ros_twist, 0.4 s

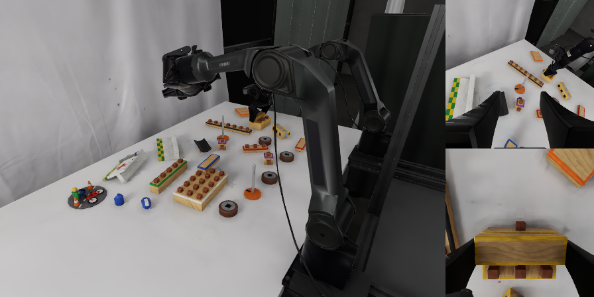R 478 -342 48, 26 -2 -96, -5 -100 0, 95. L 470 97 275, 42 -80 -42, -76 -56 32, 48. Camera -47 715 497, 50 -73 -47, -83 -56 0

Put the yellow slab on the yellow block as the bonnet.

right_twist: {linear: {x: 0.017, y: -0.001, z: 0.023}, angular: {x: -0.01, y: -0.12, z: -0.01}}
right_gripper: {position: 0.054}
left_twist: {linear: {x: 0.000, y: 0.000, z: 0.000}, angular: {x: 0.00, y: 0.00, z: 0.00}}
left_gripper: {position: 0.049}
